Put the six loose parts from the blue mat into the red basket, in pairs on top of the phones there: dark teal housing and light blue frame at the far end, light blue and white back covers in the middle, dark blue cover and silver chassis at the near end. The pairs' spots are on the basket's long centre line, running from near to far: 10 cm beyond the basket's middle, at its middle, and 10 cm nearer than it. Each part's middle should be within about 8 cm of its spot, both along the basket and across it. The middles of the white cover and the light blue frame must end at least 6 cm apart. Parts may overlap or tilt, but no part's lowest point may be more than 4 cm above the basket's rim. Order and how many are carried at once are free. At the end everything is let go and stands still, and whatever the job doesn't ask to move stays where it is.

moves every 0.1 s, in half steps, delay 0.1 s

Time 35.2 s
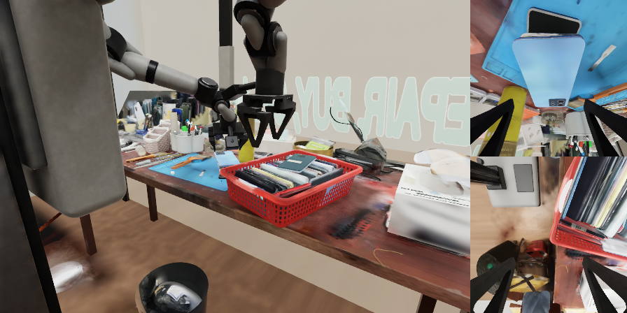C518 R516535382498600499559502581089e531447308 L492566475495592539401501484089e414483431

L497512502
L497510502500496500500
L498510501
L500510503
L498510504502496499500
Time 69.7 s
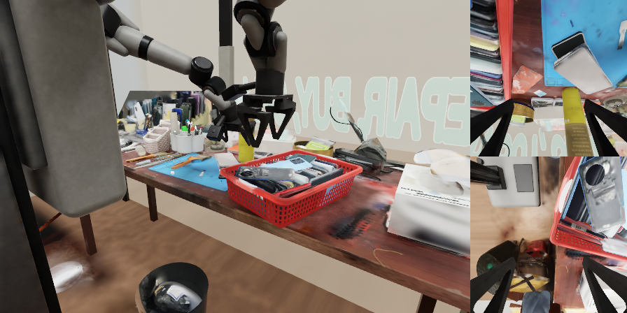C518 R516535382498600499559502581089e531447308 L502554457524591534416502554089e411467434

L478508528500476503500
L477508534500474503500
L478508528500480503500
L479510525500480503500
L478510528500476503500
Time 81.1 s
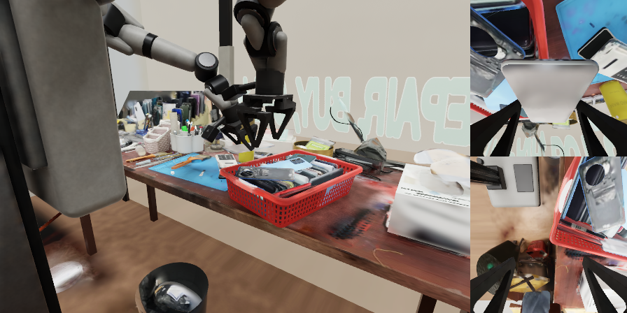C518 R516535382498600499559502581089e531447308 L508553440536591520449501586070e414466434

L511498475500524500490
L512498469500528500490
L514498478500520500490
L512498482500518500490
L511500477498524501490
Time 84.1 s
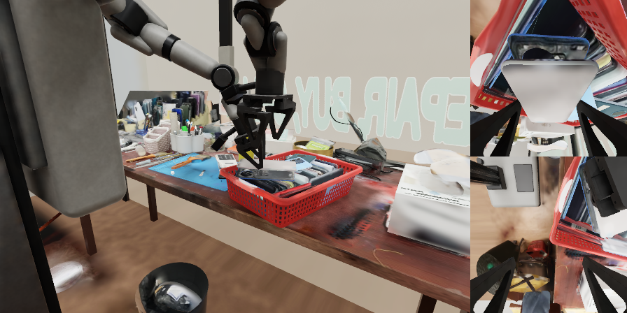C518 R516535382498600499559502581089e531447308 L518560417540591492520499598070e432466428

L501510494e513492493
L501508494
L509498499
L506498498497500500515
L503498498497500500515
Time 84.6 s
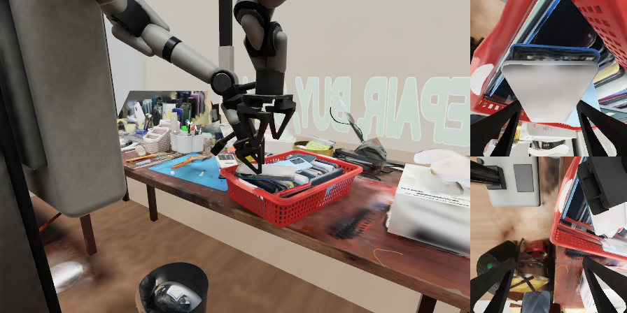C518 R516535382498600499559502581089e531447308 L518563416539592492521500598072e433466427

L502498499499500498512
L503496498
L504496499
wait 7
L500480500
L500460500
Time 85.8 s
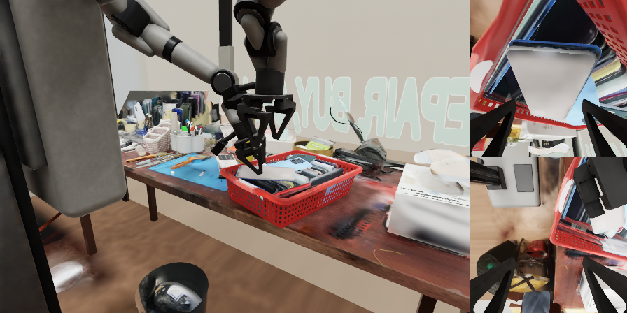C518 R516535382498600499559502581089e531447308 L518562415540591491521501598084e432464427

L491436494501500502506
L479424495503498500506
L473434493
L472448495
L480476502
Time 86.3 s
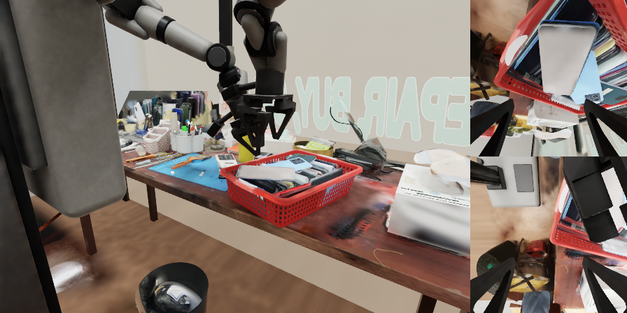C518 R516535382498600499559502581089e531447308 L515547411541591489522502598089e428456429

L490492507
L496502508
L496504508
L496502505
L497502502
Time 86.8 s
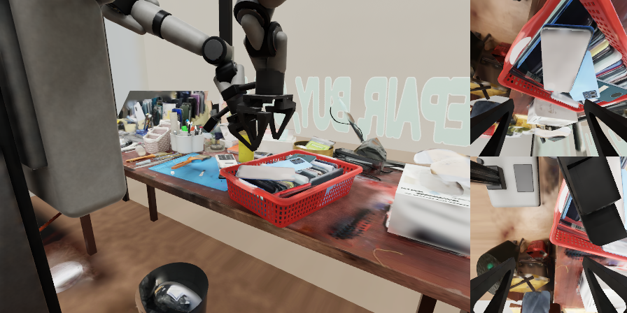C518 R516535382498600499559502581089e531447308 L514545411541591491521501598089e426454430

hold
hold
hold
hold
hold
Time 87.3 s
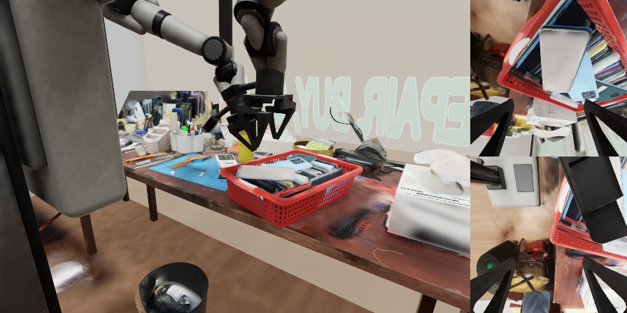C518 R516535382498600499559502581089e531447308 L514545412541591491521500598089e426454430

hold
hold
hold
hold
hold
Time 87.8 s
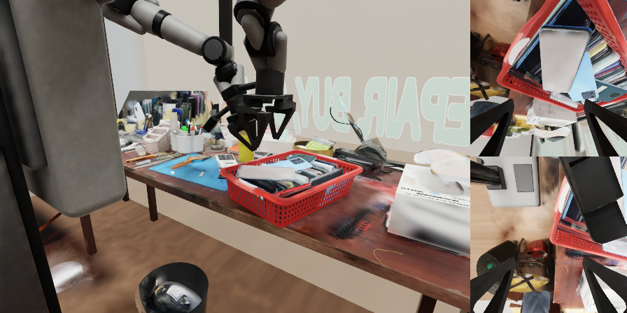C518 R516535382498600499559502581089e531447308 L514545412541591491521500598089e426454430

hold
hold
hold
hold
hold
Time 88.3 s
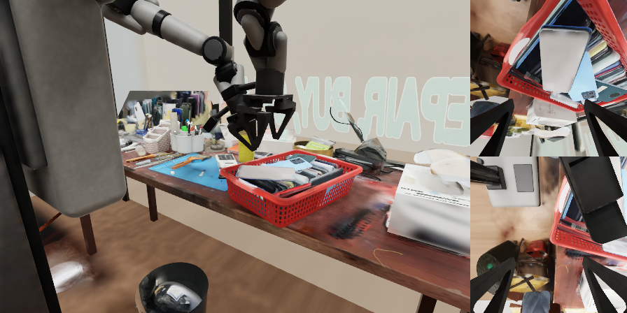C518 R516535382498600499559502581089e531447308 L514545412541591491521500598089e426454430

done
